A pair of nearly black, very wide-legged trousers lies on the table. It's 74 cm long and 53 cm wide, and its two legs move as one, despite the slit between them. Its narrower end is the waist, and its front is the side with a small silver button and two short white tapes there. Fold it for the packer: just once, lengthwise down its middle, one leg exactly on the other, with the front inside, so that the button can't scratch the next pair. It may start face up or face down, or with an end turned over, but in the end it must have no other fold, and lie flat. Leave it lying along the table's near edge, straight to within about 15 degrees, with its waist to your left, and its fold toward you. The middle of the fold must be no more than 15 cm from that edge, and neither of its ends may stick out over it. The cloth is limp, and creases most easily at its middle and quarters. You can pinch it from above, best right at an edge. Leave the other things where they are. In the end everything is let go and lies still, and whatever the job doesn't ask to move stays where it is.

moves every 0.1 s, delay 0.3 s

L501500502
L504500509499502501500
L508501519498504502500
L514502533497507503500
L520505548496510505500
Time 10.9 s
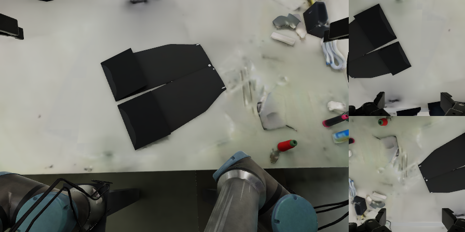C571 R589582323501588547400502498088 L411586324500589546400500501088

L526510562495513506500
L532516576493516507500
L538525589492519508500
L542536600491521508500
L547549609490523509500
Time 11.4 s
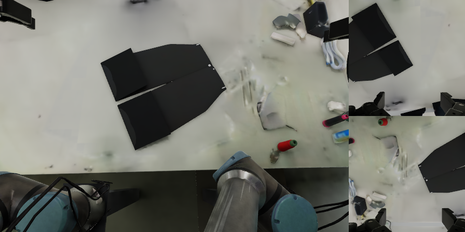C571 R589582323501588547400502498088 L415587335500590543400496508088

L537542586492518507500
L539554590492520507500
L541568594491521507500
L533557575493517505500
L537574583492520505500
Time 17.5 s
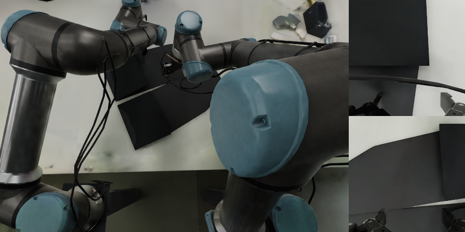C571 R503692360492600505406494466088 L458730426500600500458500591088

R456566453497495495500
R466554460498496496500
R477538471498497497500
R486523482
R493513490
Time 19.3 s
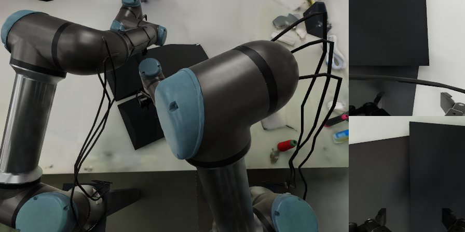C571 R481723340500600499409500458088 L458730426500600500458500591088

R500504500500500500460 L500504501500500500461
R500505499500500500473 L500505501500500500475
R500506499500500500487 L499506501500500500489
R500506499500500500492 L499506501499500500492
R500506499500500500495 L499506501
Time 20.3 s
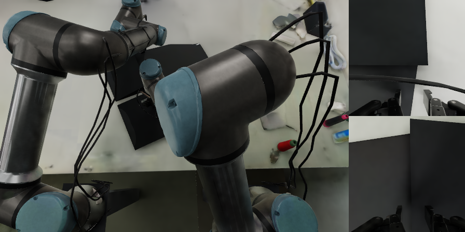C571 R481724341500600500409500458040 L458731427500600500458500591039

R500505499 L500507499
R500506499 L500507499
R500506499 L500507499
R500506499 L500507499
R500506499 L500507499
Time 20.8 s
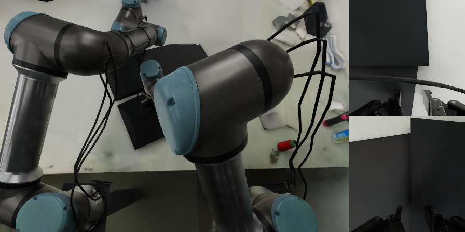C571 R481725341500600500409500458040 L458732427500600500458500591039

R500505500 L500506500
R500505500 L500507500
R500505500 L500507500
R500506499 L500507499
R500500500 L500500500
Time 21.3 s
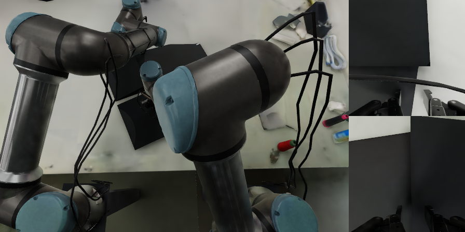C571 R481726341500600500409500458040 L458733427500600500458500591039

R500500500 L500500500
L500499500
L500498499
hold
R500498500500500500487 L500498499500500500487
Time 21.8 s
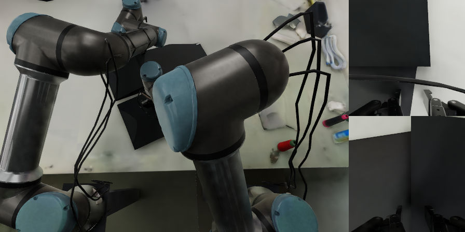C571 R481727341500600500409500459040 L458734427500600500458500591039

R500497500500500500487 L500497499500500500487
R500498500500500500461 L500497499500500500461
R500498500500500500461 L500498499500500500461
R500499500500500500466 L500499499500500500468
R500500500500500500474 L500500499500500500474
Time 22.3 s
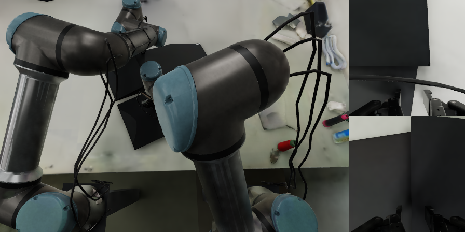C571 R481727341500600500409500459037 L458733427500600500458500591036

R500500500500500500481 L500501499500500500483
R500500500500500500491 L500500499500500500489
R500500500500500500491 L500500500500500500490
R500500500500500500491 L500500500500500500490
hold
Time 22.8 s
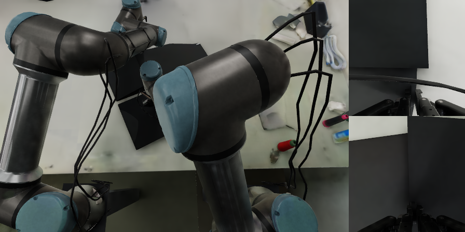C571 R482727341500600500409500459010 L458733427500600500458500591011

hold
hold
hold
hold
hold
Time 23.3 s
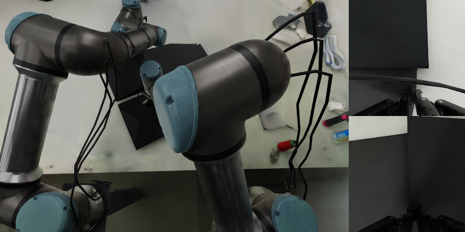C571 R482727341500600500409500459010 L458733427500600500458500591011

hold
hold
hold
hold
hold
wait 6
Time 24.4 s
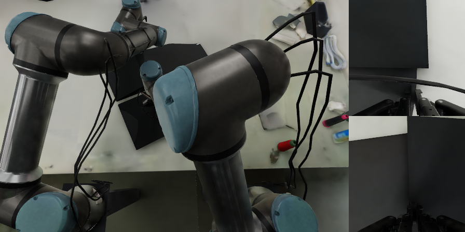C571 R482727341500600500409500459010 L458732427500600500458500591011

R502498501500497500491 L495498498500497500490
R504496502500495500491 L489496497500495500490
R506494503500492500491 L484494496500492500490
R508493503500491500491 L480492494500491500490
R508493503500492500491 L482492495500491500490
R508494504500491500491 L481493494500491500490
R509495504500490500491 L480494493500490500490
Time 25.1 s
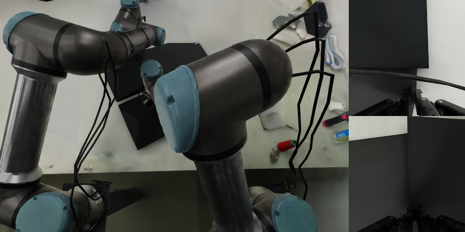C571 R482726341500600500410500456010 L457732426500600500456500590011

R510497505500489500491 L478495492500489500490
R510497505500489500491 L477496491500488500490
R511498506500488500491 L477496491500488500490
R510498505500489500491 L478496491500489500490
R510498506500489500491 L478497491500489500490
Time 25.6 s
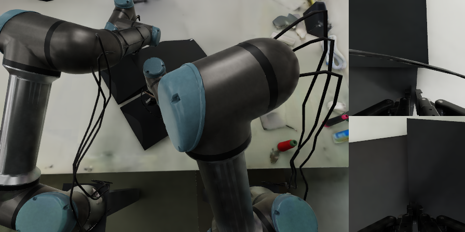C571 R485724343500600500415500447010 L450731424500600500447500585011

R510499507500489500491 L479497490500489500490
R511499508500488500491 L478498489500488500490
R511500508500488500491 L478498488500488500490
R511500508500487500491 L478498488500487500490
R509500507500489500491 L481498489500489500490
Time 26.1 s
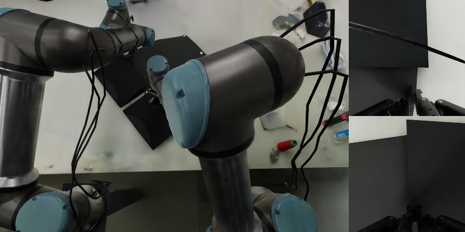C571 R488724345500600500422500437010 L444730422500600500437500578011

R509500508500489500491 L481498489500489500490
R509500509500489500491 L481498488500489500490
R510500510500488500491 L481498487500488500490
R510500511500487500491 L480498486500487500490
R511501511500487500491 L480498485500487500490
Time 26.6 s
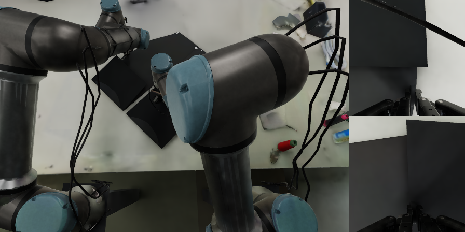C571 R491724347500600500431500428010 L438730418500600500428500569011

R509501509499489500491 L484498488500489500490
R509501509499489500491 L484498487500489500490
R509502509499489500491 L485498486501489500490
R509502510499488500491 L484498484501488500490
R510502511500488500491 L484498483501487500490
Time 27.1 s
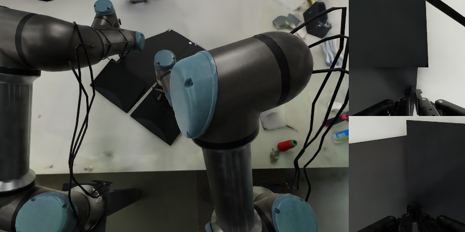C571 R494723350500600500440500420010 L432730414500600499420500560011

R510502511500487500491 L483498482500487500490
R508502509500490500491 L486498486500489500490
R508502509500490500491 L487498485500489500490
R507502510499489500491 L487498484500489500490
R508502511499488500491 L487498482500488500490
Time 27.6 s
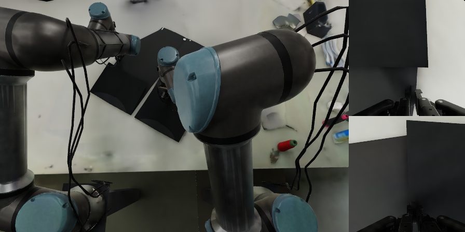C571 R496723354500600500450500413010 L428730410500600500413500550011

R508502512499487500491 L487498481500487500490
R509502513499487500491 L486498480500487500490
R507502510500490500491 L489498484500490500490
R506502510500490500491 L490498483501490500490
R506502510500489499491 L491498483501489500490
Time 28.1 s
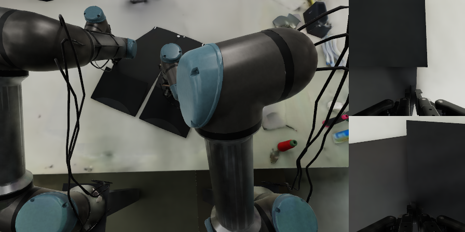C571 R499723357499600500461500408010 L424730404500600500408500539011

R507502511499488499491 L491498481501488500490
R507502513499487499491 L490498479500487500490
R508502513499487500491 L490498478500487500490
R506502510499490500491 L492498483500490500490
R506502510499490500491 L493498482500489500490
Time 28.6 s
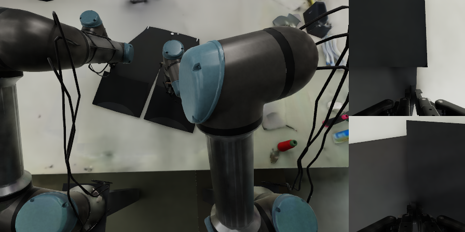C571 R501723361500600500472500404010 L421730399500600500404500528011

R505503510499489500491 L494498481500489500490
R505503512500488500491 L494498479500488500490
R505503513500488500491 L494498478500487500490
R505502513500487500491 L493498477501487500490
R504502510499490500491 L495498481501490500490
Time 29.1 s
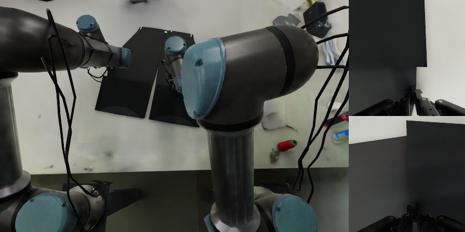C571 R503723365500600500483500401010 L419730393500600500401500517011

R504502510499490500491 L495498481501490500490
R504502510499489500491 L496498480500489500490
R504502511499488500491 L497498478500488500490
R504503512499488500491 L497498477500487500490
R504503513499487500491 L497498476500487500490
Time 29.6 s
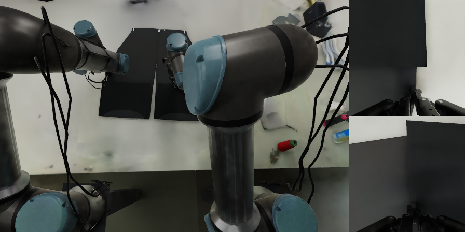C571 R504723369500600500495500400010 L417730387500600500400500505011

R503503511499490500491 L498498480500489500490
R503503510499489499491 L499498480501490500490
R502503510499489499491 L500498480501490500490
R502503511500489499491 L501498478501489500490
R502503511500488500491 L501498477500488500490
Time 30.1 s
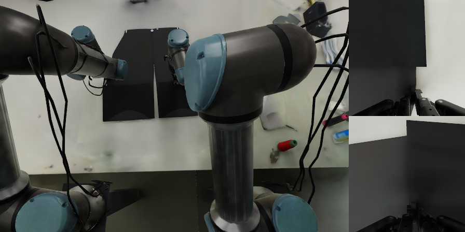C571 R505723373499600500507500400010 L417730380500600500400500492011

R502502512500488500491 L501498476500488500490
R502502510499489500491 L501498479500489500490
R501502510499489500491 L502499479500489500490
R501503510499489500491 L503499478500489500490
R501503510499489500491 L504499477500488500490
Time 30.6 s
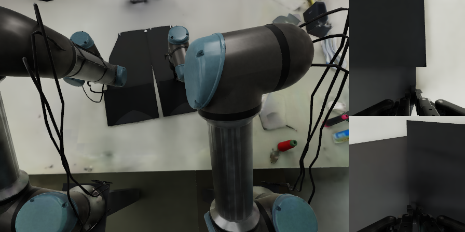C571 R505723377500600500519500402010 L417730374500600500402500481011

R500503510499489500491 L504498476500488500490
R500503510499488499491 L504498476501488500490
R500503509499489499491 L504498478501489500490
R500503509499489499491 L505498478501489500490
R499503509499489500491 L506499478500489500490
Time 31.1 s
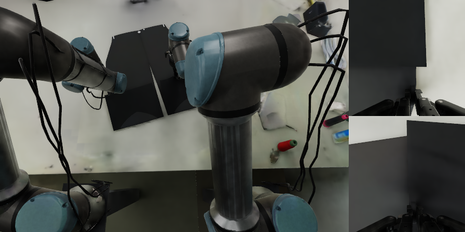C571 R505723380500600500530500405010 L418730367500600500405500470011

R499503509499489500491 L506499477500489500490
R498503509500488500491 L507499477500488500490
R498503509500488500491 L507499477500488500490
R498503509500489500491 L507498477500489500490
R497503508499489500491 L507498477500489500490
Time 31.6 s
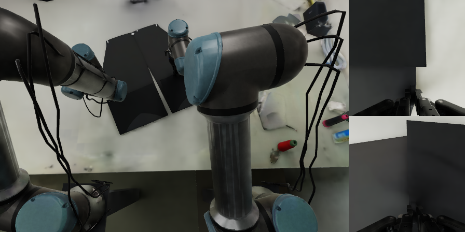C571 R505723384500600500541500409010 L419730360500600500409500459011

R497503508499489499491 L508498477500489500490
R496503508499489499491 L508499477500489500490
R496503508499488499491 L509499477500488500490
R496503507499488499491 L509499477500488500490
R496502507499488500491 L509499477500488501490
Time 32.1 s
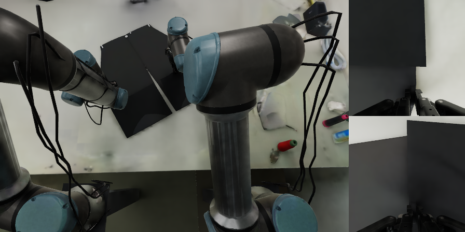C571 R504723387500600500551500414010 L422730353500600500414500449011

R495503507499489500491 L510499477501488501490
R495503507499489500491 L511499478501489501490
R494503507500489500491 L511499478501489501490
R494503506500489500491 L511499478500489500490
R494503506500488500491 L512499478500488500490
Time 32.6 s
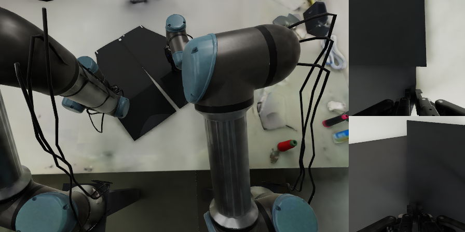C571 R502723389500600500561500421010 L425730347500600500421500439011

R494503506499488499491 L512499478500488500490
R494503506499488499491 L513499478500488500490
R493503506499488499491 L513499479500488500490
R493503506499488499491 L514499480500489500490
R493503505499489500491 L514499480500489500490
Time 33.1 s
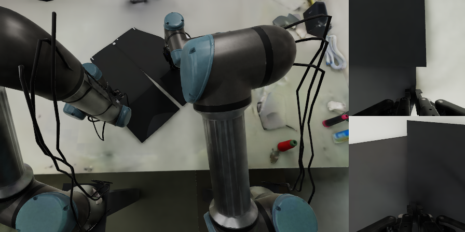C571 R500723392500600500570500429010 L428730340500600500429500430011

R493503505499489500491 L515499480500489500490
R493503505500489500491 L515499480500488500490
R495503503500491500491 L512499485500491500490
R494503503500491500491 L512499485500491500490
R494503503499491500491 L513499485500491500490
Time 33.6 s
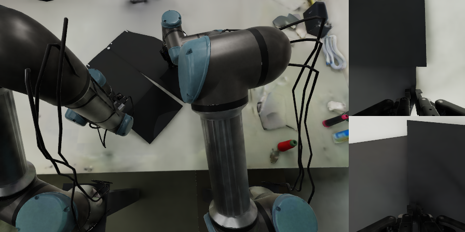C571 R498723394500600500578500438010 L433730334500600500438500422011

R493502504499490499491 L515499484500490500490
R492502504499489499491 L516499483500489500490
R492503504499489499491 L517499483500489500490
R492503504499489499491 L517499483500489500490
R494503503499491500491 L513499487500491500490
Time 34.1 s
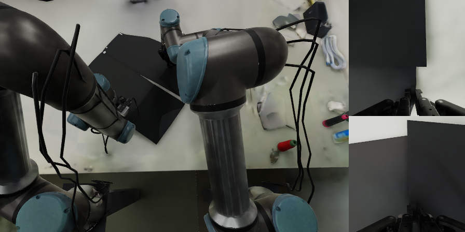C571 R496723396500600500584500446010 L437730330500600500446500416011

R494503502500491500491 L514499487500491500490
R494503502500491500491 L515499488500491500490
R493503502500490500491 L517499487500490500490
R492503503500490500491 L518499486500490500490
R492503503499490500491 L518499487500490500490
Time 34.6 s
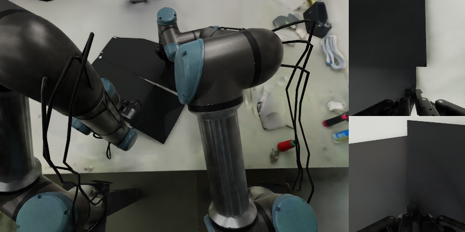C571 R494723397500600500589500455010 L442730325500600500455500411011

R492503502499490500491 L517499487500490500490
R493503502499491500491 L515499489500491501490
R493503501499492499491 L514499490500492501490
R494503501499492499491 L513499491500493501490
R494503500499493499491 L511499492500493500490
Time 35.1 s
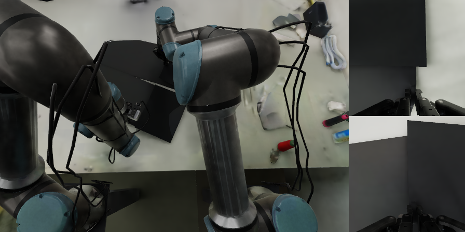C571 R492723399500600500593500464010 L447729322500600500464500407011

R495503500499494499491 L511499493501494500490
R496503500500494500491 L510500494501494500490
R496503499500495500491 L509500495500495500490
R496503499500495500491 L508500495500495500490
R496503499499496500491 L507500496500496500490
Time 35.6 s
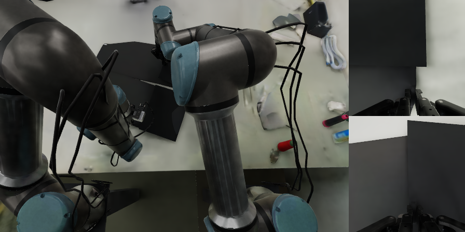C571 R490723399500600500596500471010 L451729319500600500471500404011

R496503499499496500491 L506500496500496500490
R497503499499497500491 L505500496500497500490
R497503499499497500491 L505500496
R498503498 L504500496500497500490
R498503498499497500491 L504500496
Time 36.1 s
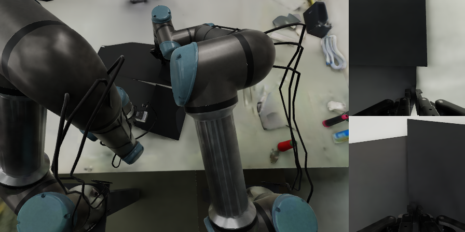C571 R489723400500600500597500475010 L454729318500600500476500403011

R498503498 L503500497
R498503498 L503500497500498501490
R498503499499498499491 L503500497
R498503499500498499491 L503500497500498501490
R498502499 L503500497
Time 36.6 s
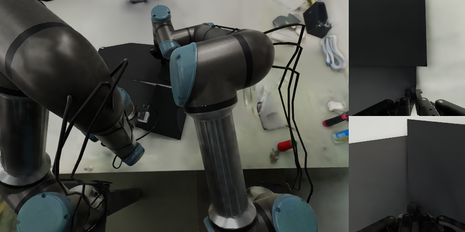C571 R488723400500600500598500478010 L455729317500600500478500402011

R499501500500498500491 L503500498500498500490
L503500498
R499500501 L503500498500498500490
R499500501500498500491 L503500498
L502500498
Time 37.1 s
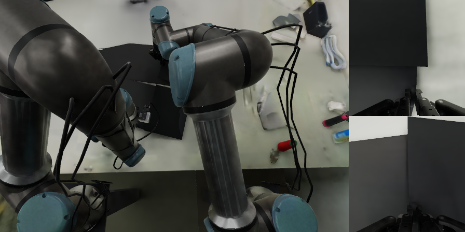C571 R487724400500600500598499480010 L457729317500600500480500402011

L501500498
hold
hold
hold
hold
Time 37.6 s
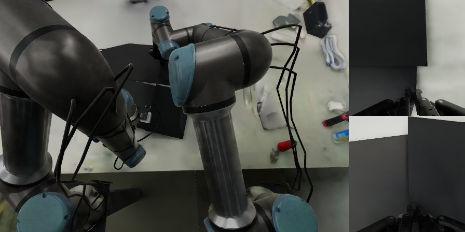C571 R487724400500600500598500482010 L458729316500600500482500402011

hold
hold
hold
hold
hold
